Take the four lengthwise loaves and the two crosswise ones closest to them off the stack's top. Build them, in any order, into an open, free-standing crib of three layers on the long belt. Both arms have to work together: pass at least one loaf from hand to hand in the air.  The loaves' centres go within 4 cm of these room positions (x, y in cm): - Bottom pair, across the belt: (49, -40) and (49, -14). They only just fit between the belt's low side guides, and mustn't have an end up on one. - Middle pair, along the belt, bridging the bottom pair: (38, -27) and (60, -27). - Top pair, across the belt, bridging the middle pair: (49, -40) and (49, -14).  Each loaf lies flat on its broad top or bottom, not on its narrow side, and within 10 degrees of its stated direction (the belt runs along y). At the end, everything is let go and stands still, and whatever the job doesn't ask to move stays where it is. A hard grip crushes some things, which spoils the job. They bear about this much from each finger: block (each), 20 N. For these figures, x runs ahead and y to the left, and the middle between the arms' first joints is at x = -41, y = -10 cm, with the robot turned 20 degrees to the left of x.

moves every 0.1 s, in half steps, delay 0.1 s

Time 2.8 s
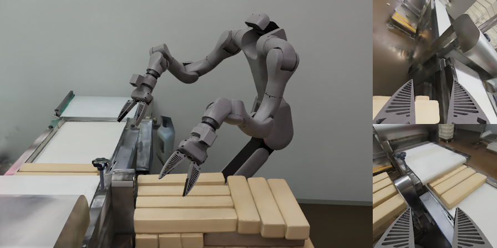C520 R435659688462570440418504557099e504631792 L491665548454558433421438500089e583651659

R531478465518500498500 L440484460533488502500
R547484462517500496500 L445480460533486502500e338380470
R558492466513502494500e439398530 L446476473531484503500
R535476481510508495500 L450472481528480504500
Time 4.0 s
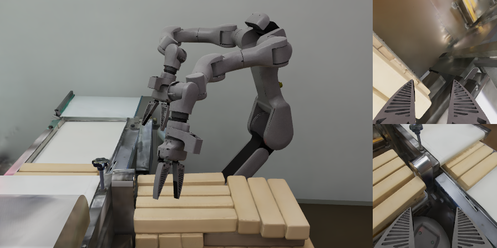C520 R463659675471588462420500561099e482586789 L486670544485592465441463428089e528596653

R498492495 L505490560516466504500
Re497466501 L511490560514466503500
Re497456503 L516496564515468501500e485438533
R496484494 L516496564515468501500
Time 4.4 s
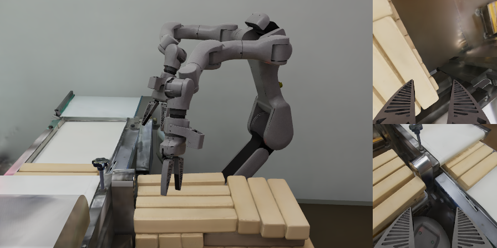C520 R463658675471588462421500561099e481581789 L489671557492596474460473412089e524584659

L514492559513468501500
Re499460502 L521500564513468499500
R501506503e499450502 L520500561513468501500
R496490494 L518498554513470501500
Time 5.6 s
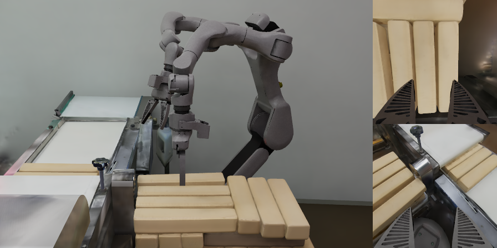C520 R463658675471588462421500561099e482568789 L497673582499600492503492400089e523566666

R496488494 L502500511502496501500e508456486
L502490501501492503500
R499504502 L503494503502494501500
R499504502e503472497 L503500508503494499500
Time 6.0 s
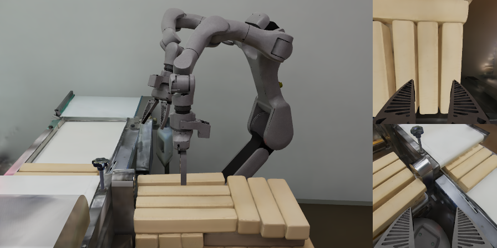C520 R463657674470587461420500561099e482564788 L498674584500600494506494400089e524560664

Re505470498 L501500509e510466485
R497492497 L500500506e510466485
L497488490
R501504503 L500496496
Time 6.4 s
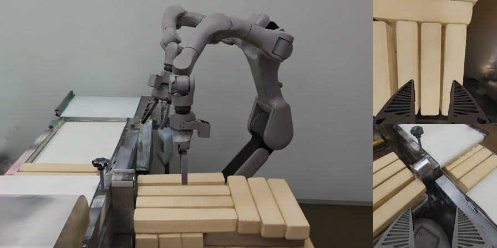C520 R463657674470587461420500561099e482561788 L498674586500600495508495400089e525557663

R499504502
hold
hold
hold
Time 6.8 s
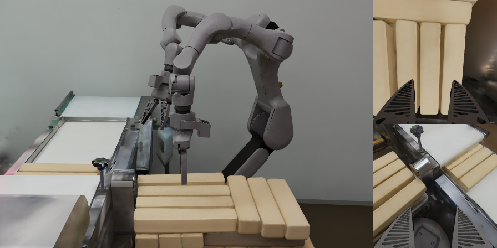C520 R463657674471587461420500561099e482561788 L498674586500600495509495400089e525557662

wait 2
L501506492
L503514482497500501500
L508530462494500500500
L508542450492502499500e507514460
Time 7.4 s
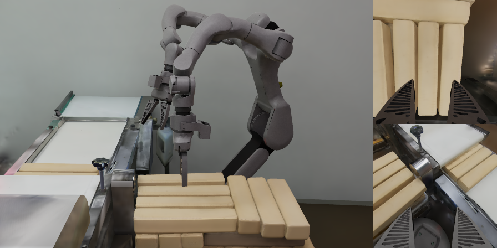C520 R463657674471587461421500561099e482561788 L499676583500600493509493401089e525558661

L507544453494502500500e507512458
L509538448493500502500
L512546447492500499500
L510548450494502500500
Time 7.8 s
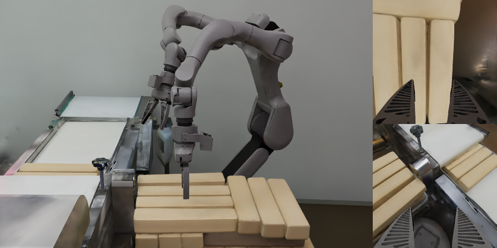C520 R463657674471587462421500561099e482561788 L500684573500599488507488401089e526562654

L508548462496502500500
L505548470
L502532484
L502526494
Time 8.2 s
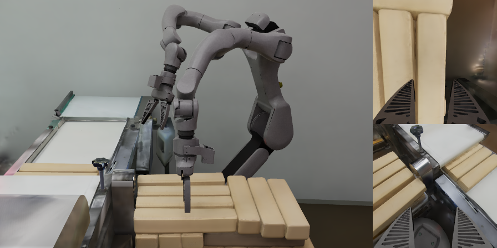C520 R463657674471587462421500561099e482561788 L502692566500599485506485401089e527570650

L498526499
L498522499
L497516501
L497508501
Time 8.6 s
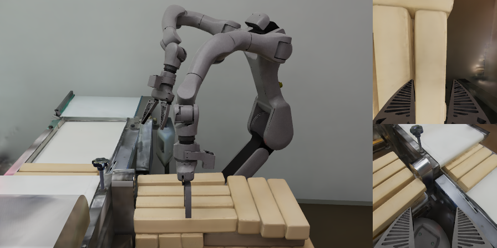C520 R463657674471587462421500561099e482561788 L502696565501599484506484401089e527573649

L497504503
L495502496
L495502490
L499502485
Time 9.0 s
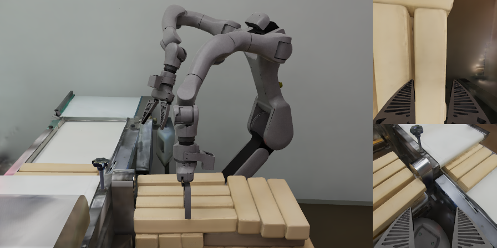C520 R463657674471587462421500561099e482561788 L502697564500599485506485401089e527574648

L503502482
L504504484
L503504486
L503502486
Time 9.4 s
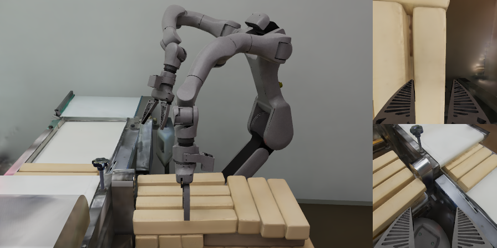C520 R463657674471587462421500561099e482561788 L501697562500599485506485401089e528576646

L505502487
L505504487
L504504489
L506502489
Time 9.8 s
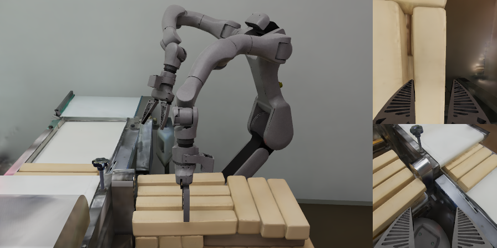C520 R463657674471587462421500561099e482561788 L501697560499599485506485401089e529578644

L507502494
L506502496
L506502496
L506502496
L506502496
L506502496
L506502496
L506502496
L506502496
L506502496
L506502496
L506502496
L506502496
L506494496
L505486498
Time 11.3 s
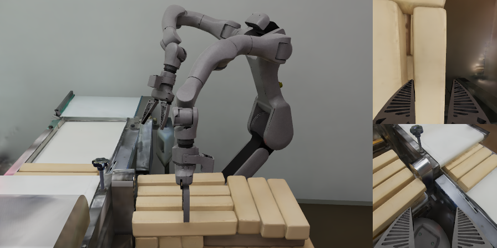C520 R463658674471587462421500561099e482561788 L501696560500599485507485401089e529578644

L502480507
L495478519
L491484546502500501500
L490492567506500500500
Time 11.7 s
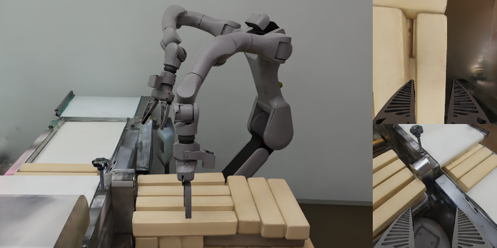C520 R463658674471587462421500561099e482561788 L502693562501599485507485401089e528574647

L488494566506500500500
L488494566506502502500
L487494572506502502500
L487492568506500502500
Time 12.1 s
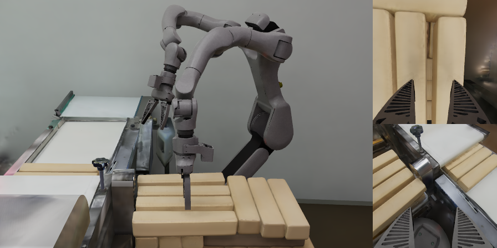C520 R463658674471587462421500561099e482561788 L501693576501599489507489401089e526567653

L488494536
L493506525
L495518530504500501500e501492503
L493514523e501490496
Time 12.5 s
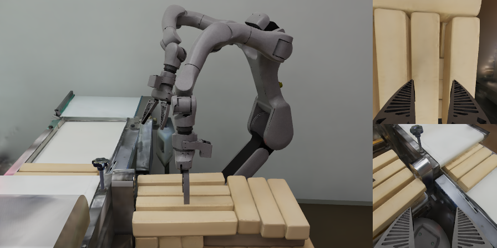C520 R463658674471587462421500561099e482561788 L500693585501600492507492401089e525564658

L499514502
L499520497
L500518500
L497514501
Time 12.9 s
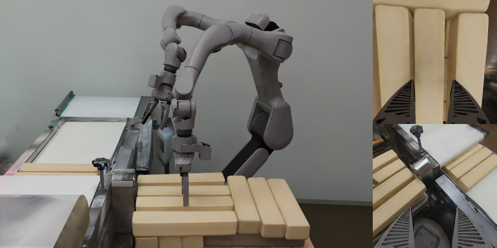C520 R463658674471587462421500561099e482561788 L500696586500600493507493401089e525564657

L497512501
L497508503
L495504502
L495502496
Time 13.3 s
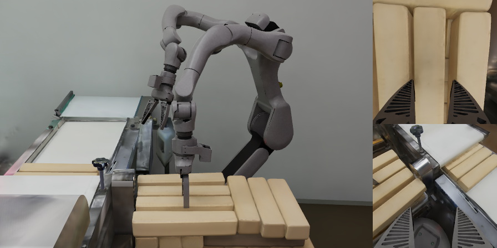C520 R463658674471587462421500561099e482561788 L500698586501600493507493401089e525565656

L495502492
L498502493
L499502491
L501500487
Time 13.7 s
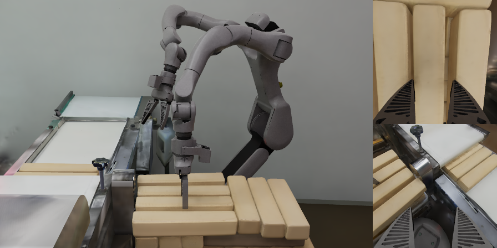C520 R463658674471587462421500561099e482561788 L499698585500600493507493401089e525566656

L501500485
L502502488
L502502490
L502502490
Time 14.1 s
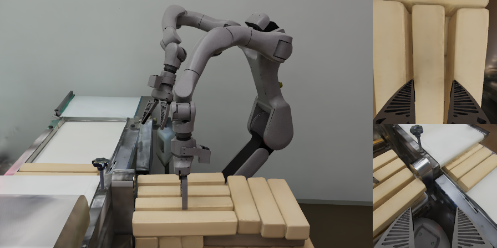C520 R463658674471587462421500561099e482561788 L499698584500600493507493400089e525567655

L503502493
L504502495
L504502495
L504502495
L504502495
L504502495
L504502495
L504502495
L504502495
L504502495
L504502495
L504502495
L504502495
L503496499
L502490505503500499500
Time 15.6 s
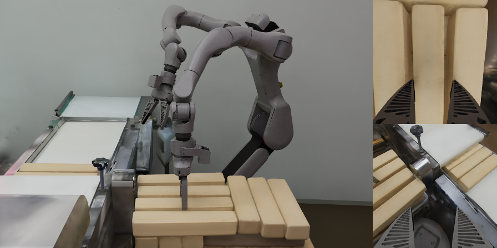C520 R463658674471587462421500561099e482561788 L499698583500600493507494400089e525567654

L500494511508498501500
L497498514512498502500
L502510507508498501500
L502518501
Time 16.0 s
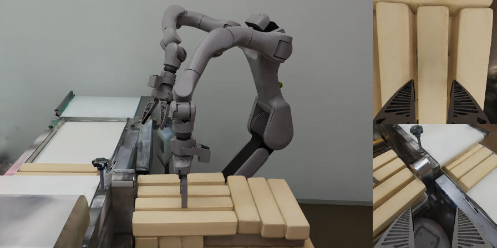C520 R463658674471587462421500561099e482561788 L498697585499600499508499400089e526568652

L502518501
L501514503
L501508503500500500495
L499504502500500500495
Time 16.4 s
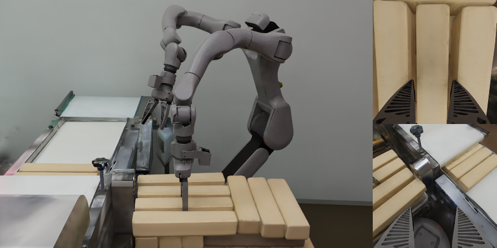C520 R463658674471587462421500561099e482561788 L499700585500600499509499400088e526570651

L497502501500500500492e503496493
L497502503502500501492e503496493
L499498497500500500492
L501500498500500500492
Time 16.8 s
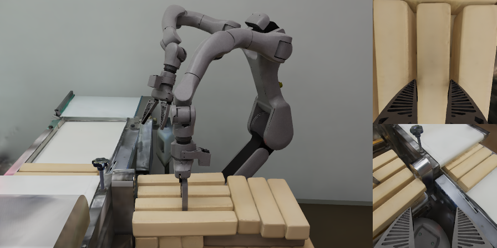C520 R463658674471587462421500561099e482561788 L499700586500600500509500400077e526569651

L497502501500500500492
L498502499500500500495
L500502500500500500506
L497494501
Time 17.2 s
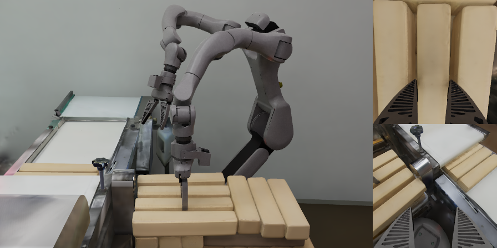C520 R463658674471587462421500561099e482561788 L499700585500600499508499400075e526570651

L496488500
L496474500
L496464500
L499456497
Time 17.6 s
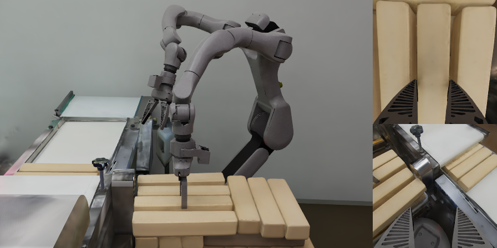C520 R463658674471587462421500561099e482561788 L498697586500600500509500400075e526568651

L501452498
L501450498
L498452499
L499454497e510460497
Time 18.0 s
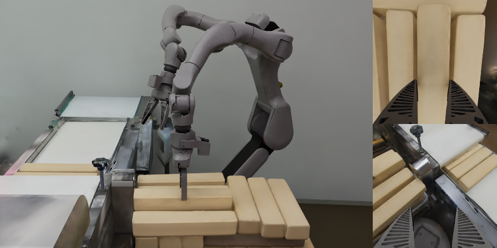C520 R463658674471587462421500561099e482561788 L498689586500600500509500400075e527562652

L499454497e510458495
L500464496
L501478498
L501490503
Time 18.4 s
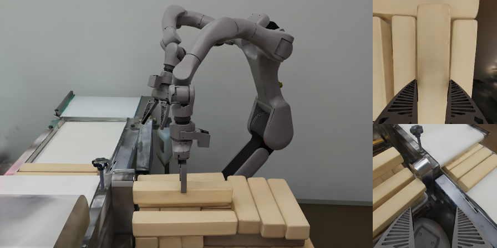C520 R463658674471587462421500561099e482561788 L498682585500600499508499400075e528556652

L500496500
hold
hold
hold
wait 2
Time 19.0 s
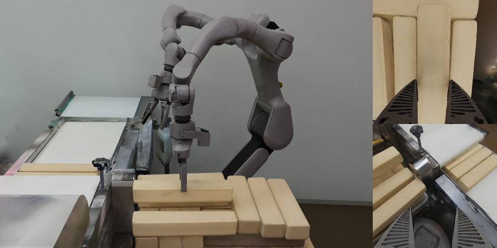C520 R463658674471587462421500561099e482561788 L498681585500600499509500400075e528555652

hold
L502498507500494500500
L503498514500490500500
L505496526500482500500
L507496533500476500500
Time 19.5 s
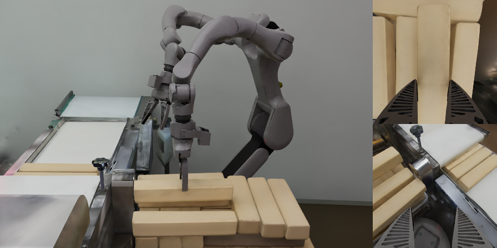C520 R463658674471587462421500561099e482560788 L499681587500600500514500401075e528554653

Re503482497 L509496538500470500500
Re503478497 L510494540500468500500
R499494497 L511494543500470500500
L510494542498470499500
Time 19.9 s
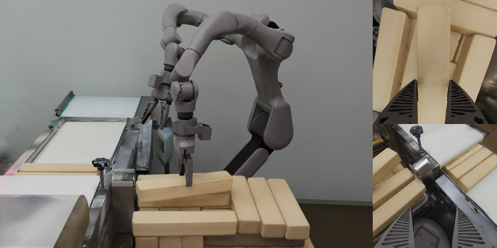C520 R462657674470587461421500561099e483559787 L500681595500600500535500406075e528550657

L504496544498468499500
L502496546500468500500
L500498545500470500500
L498498544498470499500
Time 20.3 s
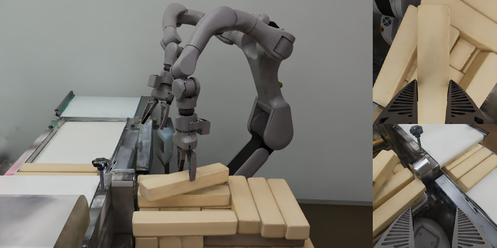C520 R462657675470587462421500561099e483558787 L501681604499600500556500417075e528547662

Re503484497 L494498545499470497500e504480517
Re503482497 L492498544499470497500e506478511
R499494497 L489498545500468500500
L492500544500468500500
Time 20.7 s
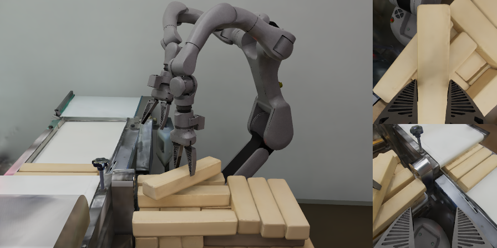C520 R462657674470587461420500561099e483556787 L498681614500600500573500432075e528544667

L491500546500468500500
L492500544498470499500e507480520
L490500543498470499500e511474517
L486498537497468501500
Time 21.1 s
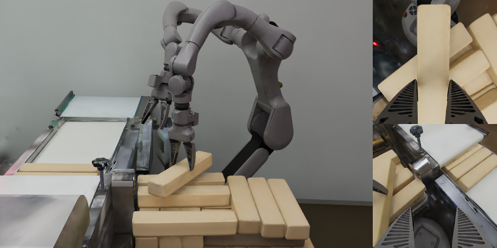C520 R462657675470587462421500561099e483556787 L496682625500600500587500450075e529542672

L489502534498470499500
L491504535498474499500
L497516520498484499500e503492503
L500528506498492499500e500500489
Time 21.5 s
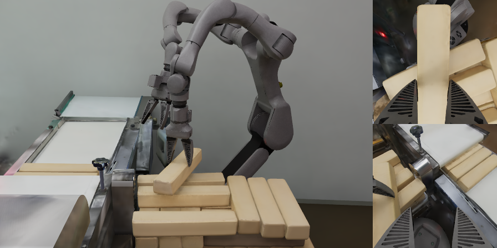C520 R462657675470587461421500561099e483556787 L494683633500600500595500468075e530540676

L500524494498494499500
Re503488497 L501518496
Re503488497 L499510497
R499496497 L501506498
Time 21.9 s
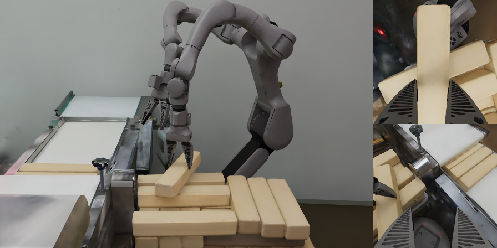C520 R462658675471588462421500561099e484555787 L494686633501600500595499470075e529541675

L501504498499498502522
L499504497499498502522
L501502498500500500514
hold
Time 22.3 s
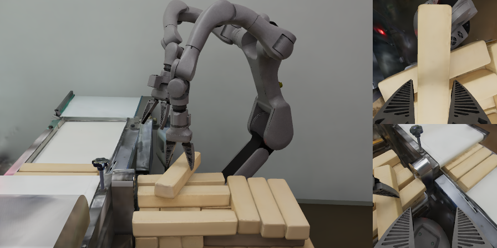C520 R462657675470587462421500561099e484554787 L494687633500600500596500471094e529541675

hold
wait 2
R509504493500496500500 L503496499
R516504485 L500494500
R533508470500490500500 L501470498
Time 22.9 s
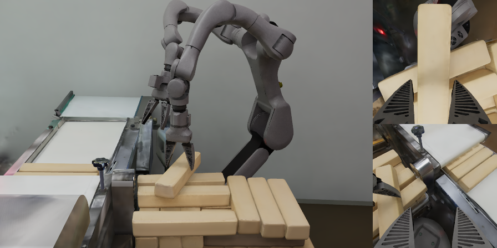C520 R464658674471587461420500560099e484554785 L494687633500600499596500470096e529540675

R548512454500486500500 L501448498
R546512453500486500500 L498444499
R548510454500484500500 L500444483500508500495
R548510452500484500500 L501444468500516500495
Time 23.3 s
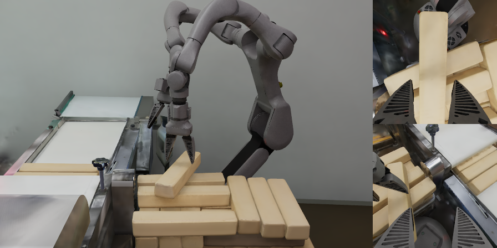C520 R472659666475588459415500553099e483555779 L494678632501600499595499469095e532536675

R553514452500484500500e499524459 L499454452501524503495
R553514452500484500500e499528457 L500468444501530503500e507492453
R551518455502484501500 L503480441502530501500
R552514453502484501500 L501486441504530501500
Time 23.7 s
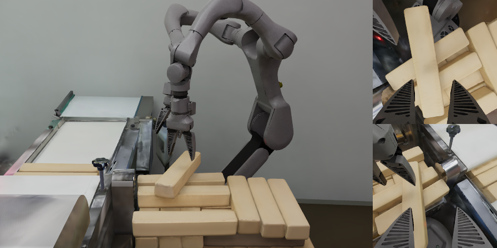C520 R482661656479587456410501544099e484558771 L496670621501600498587498452090e534533669

R555514452500484500500 L504488439504530501500
R555514452500484500500 L506488438502530501500
R548512458500486500500 L506488438502530501500e496524464
R540508464500488500500e507524464 L503490441504530501500e495528468
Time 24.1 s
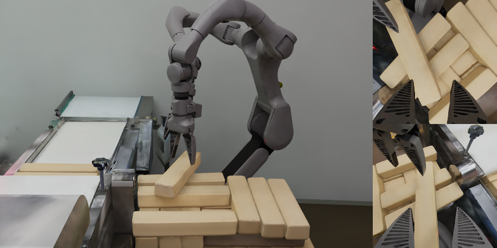C520 R492664647484587454406501534099e485561762 L497667607500600498574499433090e535535658

R526506478500492500500e504522478 L507492443502530501500
R512508492 L505492448502526501500
R503502497 L500494466502516501500
L502496473502512501500e492520493
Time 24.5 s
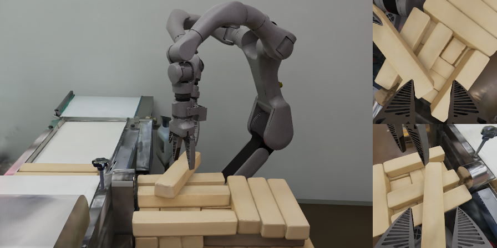C520 R497665643486588454405501530099e486563758 L498665596500600498558499419090e535539652

L503496475502514501500e490522498
L500496477500514500500
L499496480500510500500
L499498485502508501500
